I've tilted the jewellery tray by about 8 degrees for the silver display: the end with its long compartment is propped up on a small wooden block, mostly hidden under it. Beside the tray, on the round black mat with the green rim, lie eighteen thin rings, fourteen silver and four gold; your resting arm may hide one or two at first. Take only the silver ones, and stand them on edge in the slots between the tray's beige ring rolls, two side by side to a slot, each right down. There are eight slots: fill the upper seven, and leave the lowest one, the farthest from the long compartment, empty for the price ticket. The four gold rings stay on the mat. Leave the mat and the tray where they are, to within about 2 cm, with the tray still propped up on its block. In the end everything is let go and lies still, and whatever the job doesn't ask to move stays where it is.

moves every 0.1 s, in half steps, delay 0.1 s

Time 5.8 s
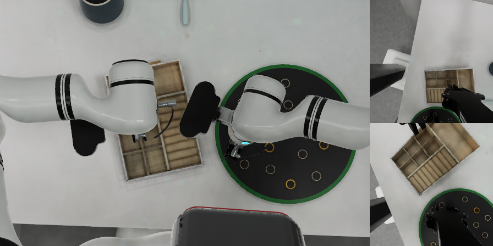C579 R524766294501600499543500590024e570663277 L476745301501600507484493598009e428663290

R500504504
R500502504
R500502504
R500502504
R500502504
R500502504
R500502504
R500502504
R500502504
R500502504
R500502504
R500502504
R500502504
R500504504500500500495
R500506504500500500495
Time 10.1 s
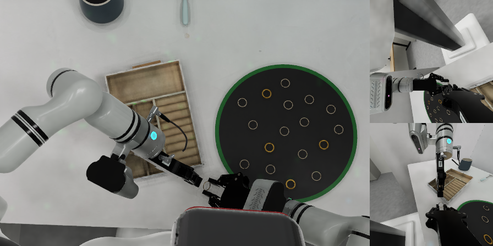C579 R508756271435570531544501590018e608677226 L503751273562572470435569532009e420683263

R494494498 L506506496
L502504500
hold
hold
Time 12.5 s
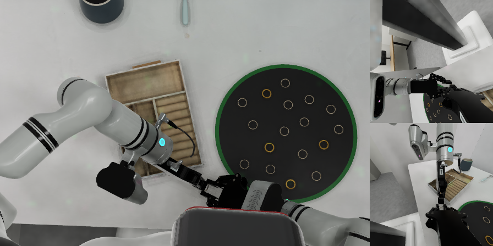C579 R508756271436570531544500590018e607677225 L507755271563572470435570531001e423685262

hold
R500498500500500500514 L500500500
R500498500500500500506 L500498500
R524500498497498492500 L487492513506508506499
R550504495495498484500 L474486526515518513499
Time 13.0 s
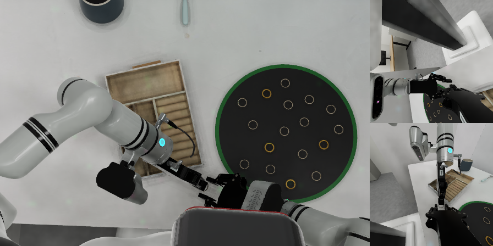C579 R508756271436570530543500590026e608677226 L506755272562573470435569533001e423685263

R564504500495498480500 L472486538519522515499
R568506501495498478500 L477486542519522515499
R569504507495498478500 L479488544519520515499
R567504508493498480500e527464548 L483488545519522515499
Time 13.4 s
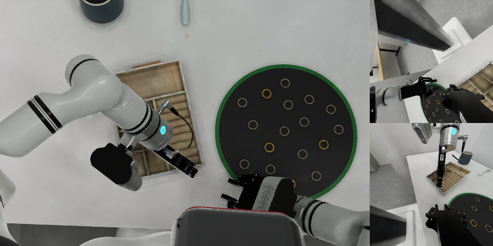C579 R520757270445579527541498591024e612672230 L501752279550582472435557549001e424681271

R567504510493500480500e526462552 L483490545519522515499
R569506509495498478500 L485490547519522515499
R567506510493498480500 L485490547519522515499
R567506510493500480500 L489490549521522515499
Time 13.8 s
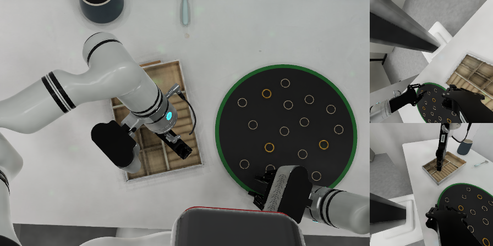C579 R533758272457587522540497592024e617665239 L498750288537590476438543566001e428675280

R567506512493502480500 L489492549519522515499
R565506512493502480500 L489492549519522515499
R565506514493502480500 L491494547519522515499
R567508514491502481500e501460548 L493494547519522515499
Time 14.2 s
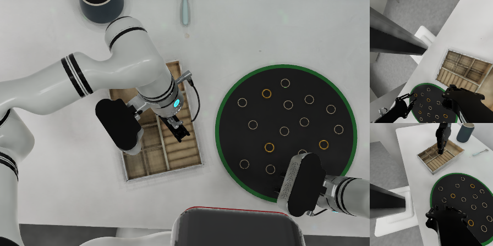C579 R546759274469594517540497592024e619659246 L495749298524596485446526580001e434670287

R559508512491502481500e495464550 L495496544519520515499
R553506513491502481500 L495498544519522515499
R541506507491502483500 L496500536519522515499
R535506508491502481500 L498502532519520515499
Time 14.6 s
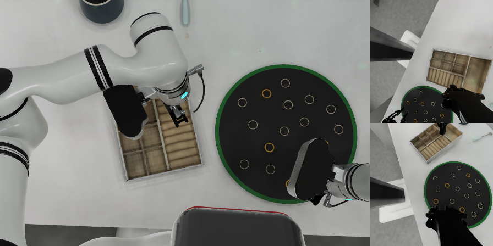C579 R557760276482598511541498591024e617653255 L493749307511599495457509590001e440666291

R526506504489502481500 L500504524517522515499
R518504503489504483500 L499506520517522515499
R516506503491504485500 L501506514515518511499
R512506501491502489500 L503508508515516509499
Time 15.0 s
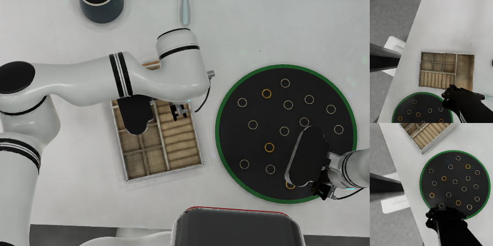C579 R562762277495600504543499590024e612652262 L492751312501600507470493595001e446665292

R510508501493502492500 L502510504511510507499
R510508501496500494500 L506510500504508504499
R506506500 L504506500
R500508500 L502508500
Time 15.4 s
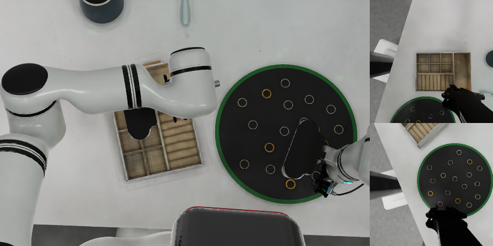C579 R564763277500600500543500590024e609653266 L492753313497599513478487597001e448666292

R500510500 L502512500
R500508500 L500508500
R500504498 L500504498
hold
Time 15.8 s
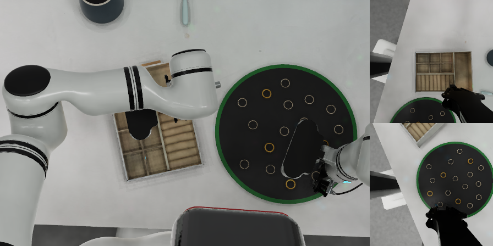C579 R564765277501600499543500590024e609653266 L492754313497599513478486597001e449667291

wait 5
R500502500 L500502498
R502504498 L500506498
R502506500 L500506500
R500506500 L500504500
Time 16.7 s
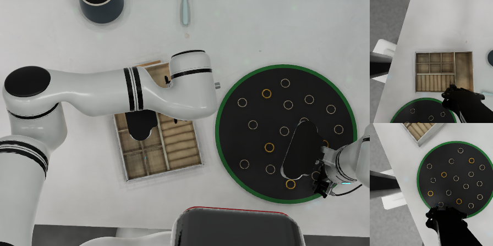C579 R565765277501600499543500590024e609654266 L492755313497599513478487597001e449667291

R498504502 L500504500
R500504500 L500506500
R500506500 L500506502
R500506500 L500504500
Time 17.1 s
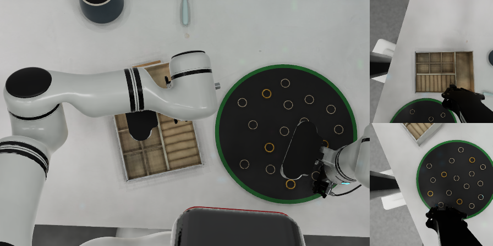C579 R565766277501600499543500590024e608654265 L493756313497599513478487597001e449667291

L498504500
L498506500
hold
hold
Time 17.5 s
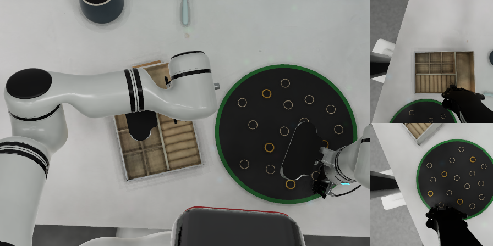C579 R565767277501600499543500590024e608655265 L492757313497599513478487597001e449668291

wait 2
R500502500500500500495 L500506500502500500506
R500502500500500500495 L500510502
R498504500500500500492 L500512502
R498502498500500500492 L500510502
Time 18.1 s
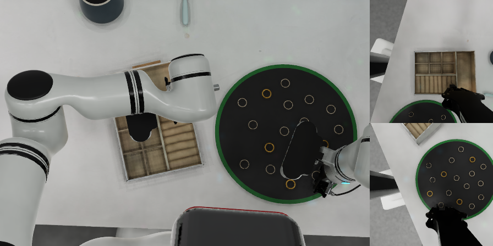C579 R565767277501600500543500590018e608655265 L492758313497599514478486597001e449668290

R498502498500500500494 L500506500
R500502498500500500495
R500502498500500500495
R498502498500500500506
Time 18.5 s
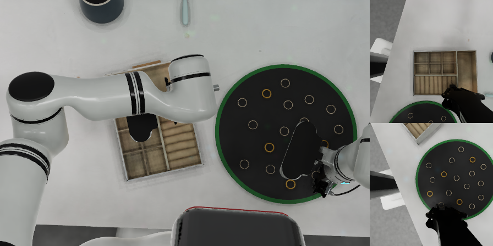C579 R565767277501600500543500590018e608655265 L492759314497599514478486597001e449669290

hold
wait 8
R498490498500500506500 L500496500500500500514
R498478498503498512500 L500492500500500500509
R478472497505496516500 L502474496494494494505
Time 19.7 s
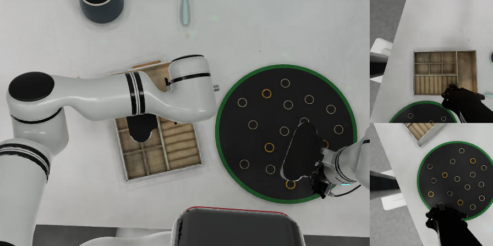C579 R564766277498600500542501591018e609654264 L492759313497599514478486597008e449669290

R454472497507496518500 L502456494487488489500
R433478494507496522500 L499458488485484487500
R433486494507496522500 L499466478485482487500
R431490493507498520500 L502478464483482485500
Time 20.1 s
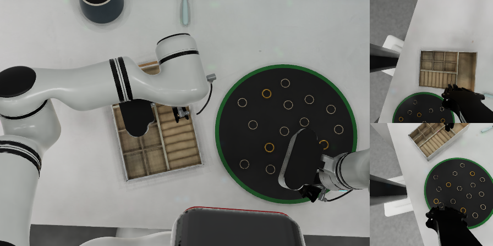C579 R554761275484599504539502592018e613654261 L494752311505600505469496595011e445667291

R425492491505498520500 L503484460483482485500
R425492491505498522500 L503492456481482485500
R427492493507498522500 L505494456481484485500
R427494491507500520500 L505496456483482485500
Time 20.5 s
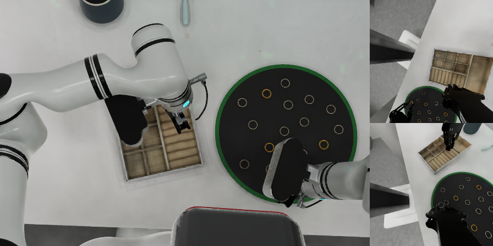C579 R539760274470595508537503593018e612659257 L495749302516599494458512590011e438669289

R425494491507500520500 L507496455483480485500
R427492493507502520500 L507500455481482487500
R431492495509502519500 L509500455481482487500
R442494496509502519500 L511500453481480485500
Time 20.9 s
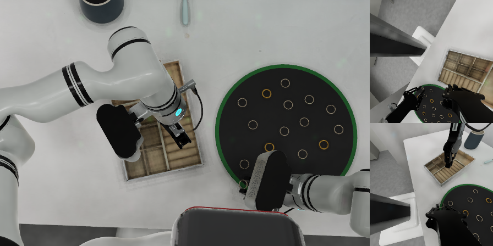C579 R525759272458590514537503593018e611666251 L497748293527595484449528581011e432673284

R452496495509504519500e498522464 L511502453481480485500
R464498496509504519500 L511504455481480487500
R468496496509504519500 L513504455481480487500
R476498500509506517500 L515504455481480487500
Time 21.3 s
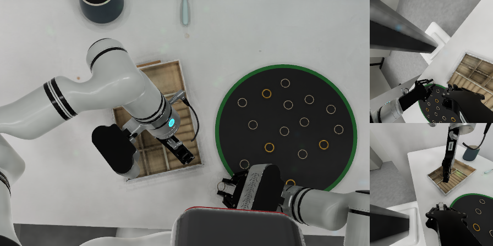C579 R515758271446581521539502592018e610671243 L499749284539589477441543569011e428678277

R478496499511506517500 L515506457481480489500
R484498499511506515500 L514506465481480489500
R486498499509506513500 L514506471481480487500
R486496501505504510500 L511508477483480487500
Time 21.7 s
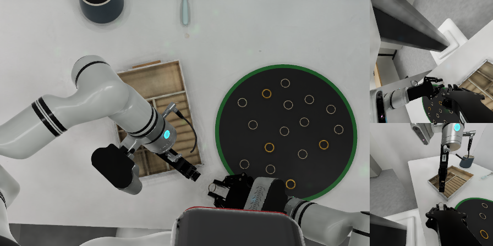C579 R511757271438573529542500591018e610675232 L502750276549582472437556553011e425682269

R486496503502502506500 L511508481483478489500
R486496505 L509508487483480491500
R488496503 L509508491485484491500
R494496502 L512508495492490495500
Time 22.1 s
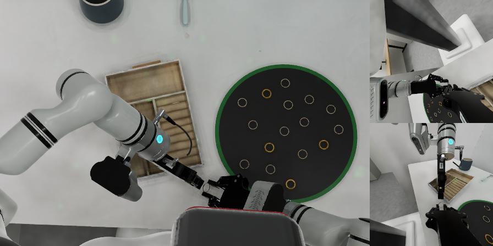C579 R508757271435570531543501590018e608676228 L504752273559575470435566537011e423685263

R498498502 L512508495494494496500
L508504497
L506504498
L508506497
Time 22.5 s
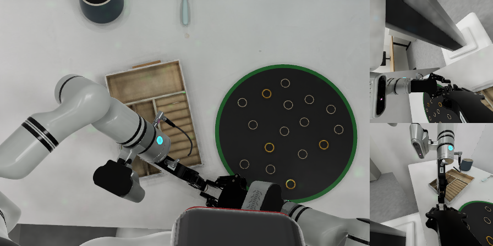C579 R507756271435570531543501590018e608676228 L505754272562572470435569532011e424686261

L506506498
hold
hold
hold
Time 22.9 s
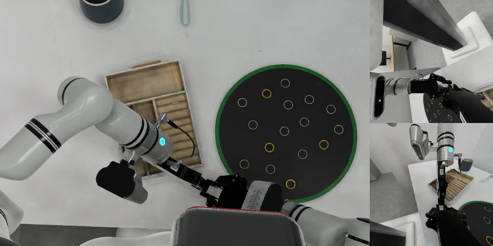C579 R507756271435570531543500590018e608676228 L506755271562572469435569531011e425687261

hold
L500500500500498500489
L500502500500498500489
hold
hold
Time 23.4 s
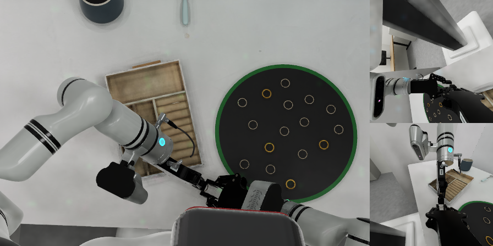C579 R507756271435570531543500590018e608676228 L506755271563572470435569531001e424687260

hold
hold
R500498500500500500514
R500498500500500500506 L500500500
R518498499495498492500 L483492515511512507499
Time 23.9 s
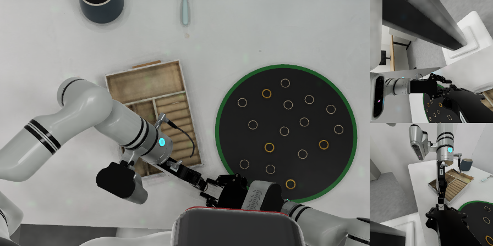C579 R508756271435570531543500590024e608676229 L506755271563572470435569531001e424687261

R538500497493498482500 L466486532519522515499
R546502501490496477500 L461482553523526518499
R546504505488496477500 L462482561523526518499
R547504511490496477500 L468482568525526516499
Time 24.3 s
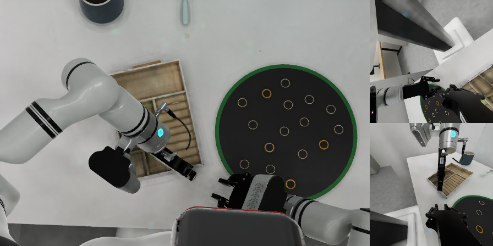C579 R515757271444579525542500591024e610673236 L500753278550581471434558548001e425683269

R547504513490498477500 L470484568525528516499
R543504515491498479500 L473488570523526518499
R543504515491498479500e493466573 L473488570523526518499
R545504515490498477500e487466571 L476490568525528518499
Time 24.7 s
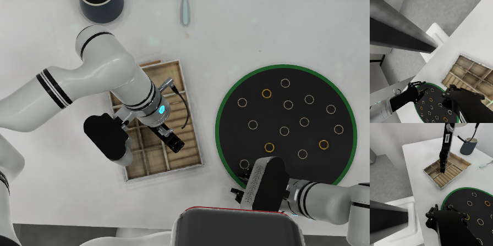C579 R524758273458589518541501591024e610668248 L494750291535591477439540568001e428676280

R543504517490498477500 L478492566523526518499
R541506517490500477500 L484496555523526518499
R541508519490500477500 L485498549523526518499
R533508514491502479500 L493498539523528516499
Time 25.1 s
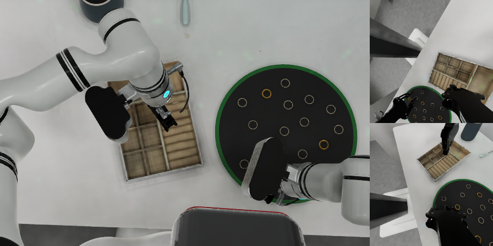C579 R533759277473596512541500591024e606663261 L489750303518598488449520583001e434670287

R525508512491502479500 L494500532523526516499
R518506507489502479500 L498502524523526516499
R515506507489502479500 L499504522523526516499
R510506503491500481500 L503506516519524515499
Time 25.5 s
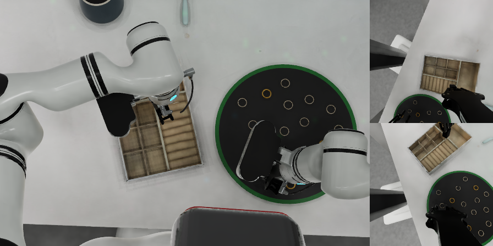C579 R540761279489599505543500590024e599660269 L486751310504600502464499593001e438668289

R508506501493500482500 L503506510517520513499
R504508502495500488500 L504508506513514507499
R502510502496500494500 L506510502506510504499
R502506498 L504506502
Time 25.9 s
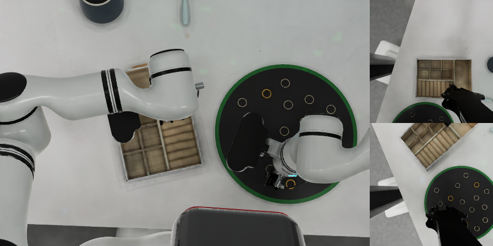C579 R542763280500600500543500590024e592660274 L486753311497599513476487596001e442669289

R500508498 L504508500
R496512498 L502510502
R498510496 L502508498
R498504496
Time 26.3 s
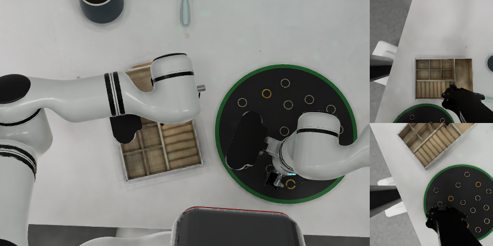C579 R542764281501600500544500590024e591661274 L486755312497599513478486596001e443669289

hold
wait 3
R498504498 L500502500
R500506498 L500504500
R500506500 L500504500
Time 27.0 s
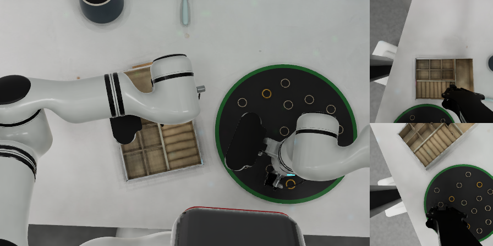C579 R542765280500600499543500590024e591661273 L486755312497599513478486597001e443670289

R500506500 L500506502
R498504500 L498506502
R500504498 L498506500
R500506500 L498504500
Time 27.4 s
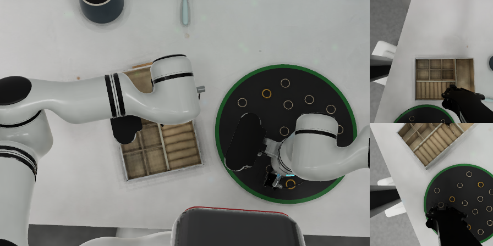C579 R542766280500600499543500590024e590662273 L486756312497599513478486597001e443670289

hold
hold
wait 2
R500502498500500500495 L500506502502500500506
R500502498500500500495 L500512502
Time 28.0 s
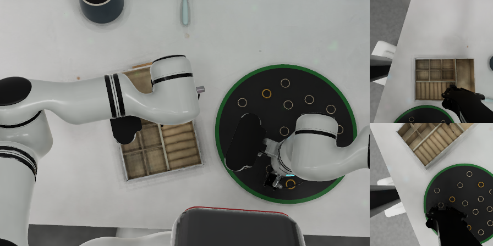C579 R542767280501600500543500590022e590662273 L486757312497599514478486597001e443670288

R498504498500500500492 L500514502
R500504498500500500493 L500512502
R500502498500500500494 L500506500
R500502498500500500495
